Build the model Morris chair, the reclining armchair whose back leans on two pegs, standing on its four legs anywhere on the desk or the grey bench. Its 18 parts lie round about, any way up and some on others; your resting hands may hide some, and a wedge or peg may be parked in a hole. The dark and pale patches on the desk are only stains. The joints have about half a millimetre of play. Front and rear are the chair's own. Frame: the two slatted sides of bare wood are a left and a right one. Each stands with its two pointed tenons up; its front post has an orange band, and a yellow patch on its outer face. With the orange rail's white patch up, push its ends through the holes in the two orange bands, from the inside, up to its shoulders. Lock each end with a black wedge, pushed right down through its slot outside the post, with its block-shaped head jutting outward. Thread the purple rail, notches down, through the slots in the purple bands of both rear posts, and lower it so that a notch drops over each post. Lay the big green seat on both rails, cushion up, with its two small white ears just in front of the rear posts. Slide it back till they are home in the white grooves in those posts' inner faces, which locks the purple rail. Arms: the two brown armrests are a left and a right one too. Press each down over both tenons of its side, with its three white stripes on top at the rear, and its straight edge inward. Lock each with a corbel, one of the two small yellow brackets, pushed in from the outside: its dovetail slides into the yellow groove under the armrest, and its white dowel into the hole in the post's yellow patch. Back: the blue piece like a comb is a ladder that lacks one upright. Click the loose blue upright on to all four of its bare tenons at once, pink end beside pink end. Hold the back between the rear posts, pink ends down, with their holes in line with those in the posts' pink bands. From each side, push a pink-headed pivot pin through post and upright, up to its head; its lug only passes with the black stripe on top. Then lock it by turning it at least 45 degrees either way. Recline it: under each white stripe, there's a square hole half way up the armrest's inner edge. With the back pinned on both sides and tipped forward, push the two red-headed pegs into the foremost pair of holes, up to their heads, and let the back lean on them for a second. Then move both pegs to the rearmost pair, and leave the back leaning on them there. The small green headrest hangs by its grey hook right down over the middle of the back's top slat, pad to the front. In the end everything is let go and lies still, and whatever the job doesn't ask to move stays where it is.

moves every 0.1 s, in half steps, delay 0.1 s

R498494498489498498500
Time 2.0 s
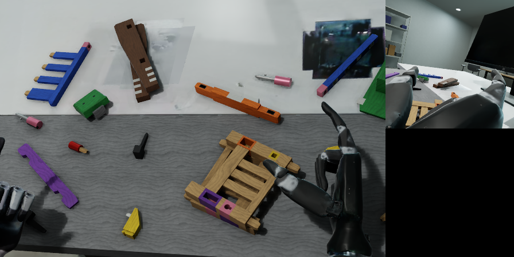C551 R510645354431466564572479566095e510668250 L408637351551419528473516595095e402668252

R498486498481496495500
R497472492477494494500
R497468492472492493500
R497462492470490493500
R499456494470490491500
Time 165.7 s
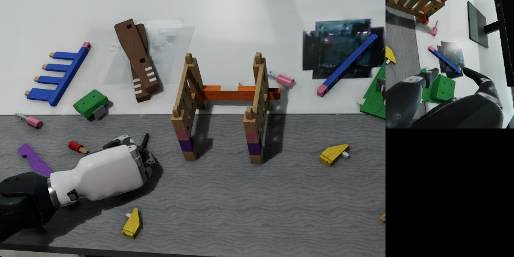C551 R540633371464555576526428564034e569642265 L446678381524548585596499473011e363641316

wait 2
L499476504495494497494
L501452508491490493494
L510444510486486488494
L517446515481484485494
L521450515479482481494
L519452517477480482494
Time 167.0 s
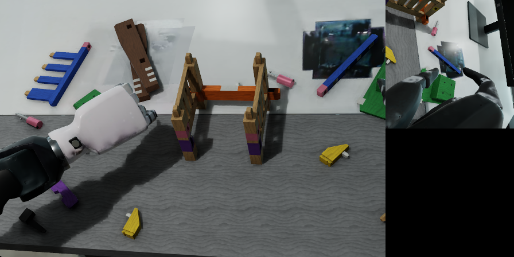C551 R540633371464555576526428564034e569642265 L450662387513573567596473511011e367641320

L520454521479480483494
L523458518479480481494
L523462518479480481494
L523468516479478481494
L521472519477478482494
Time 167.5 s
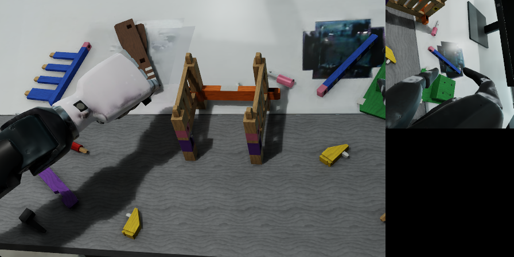C551 R540633371464555576526428564034e569642265 L453655392512584552587466536011e374640325

L523476516476480480494
L521474519476480480494
L521480517477480482494
L521482517477478482494
L523486516474478480494
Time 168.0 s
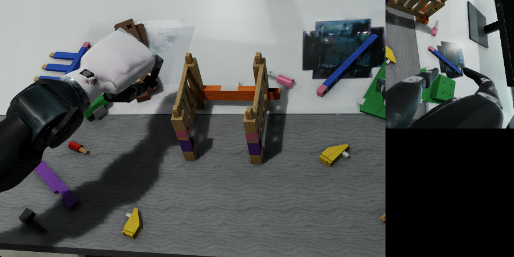C551 R540633371464555576526428564034e569642265 L456651395516592535571464560011e384642329

L525488516474480480494
L523490516477480482494e569516502
L523492516477480482494e575520497
L525498514474480480494
L522502512475480482494
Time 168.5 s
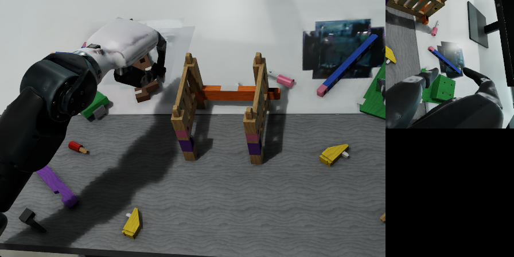C551 R540633371464555576526428564034e569642265 L460651399526595518552471580011e398644330

L521498515479480483494e565504499
L518498513481482483494e568506494
L522502508481486483494
L518502509482486487494
L514500510484486491494
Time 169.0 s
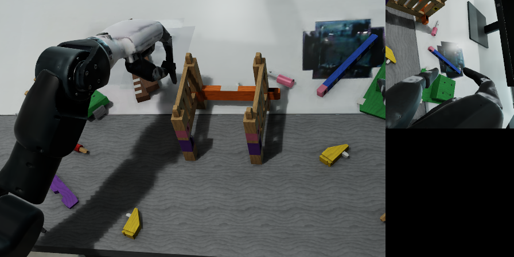C551 R540633371464555576526428564034e569642265 L463653402536593505535482592011e411645330

L512498510488488490494e552498495
L510500510490490491494e555500491
L515502506488492490494
L515502504488492492494
L509498507490492491494
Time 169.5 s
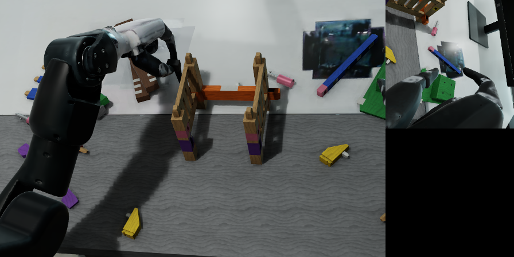C551 R540633371464555576526428564034e569642265 L465654404542591499525490596011e420644330

L507502507491492493494e544492495
L507504507491492493494e549492492
L516508501492494491494
L512510500495498495494
L504510501
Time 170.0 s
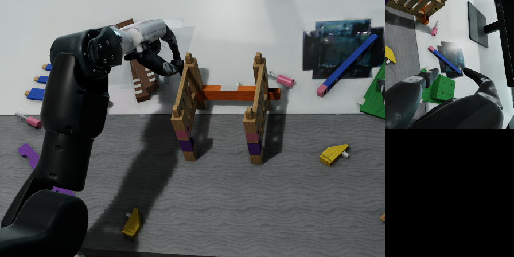C551 R540633371464555576526428564034e569642265 L466657405547588495518496598011e427643329

L502510502497498496494e519500493
L502512502e523502490
L506510499
L504504499
hold
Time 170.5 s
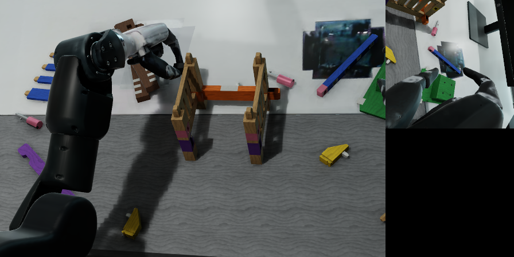C551 R540633371464555576526428564034e569642265 L467659406549587494517498599011e430643328

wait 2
L502498500504502501494
L502498500510504500494
L500502500512504500494
L496508499511504502494
L496508499
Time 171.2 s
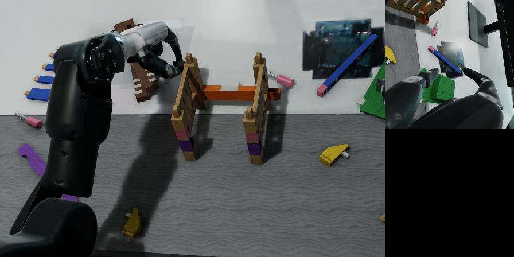C551 R540633371464555576526428564034e569642265 L466658407548588499518491598011e429644326

L498504498
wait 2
L498502500
L496504501500500498494
L498506500
L498508498498502498494
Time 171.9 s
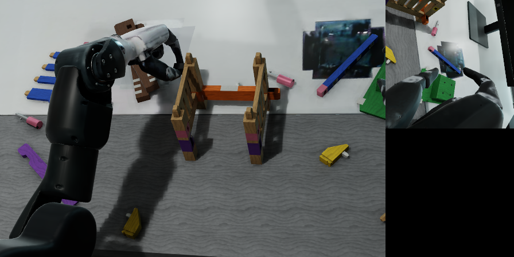C551 R540633371464555576526428564034e569642265 L467659406548588500519490598011e429645325

L500508498
L500510498
L502514500
L504516497
L504516497
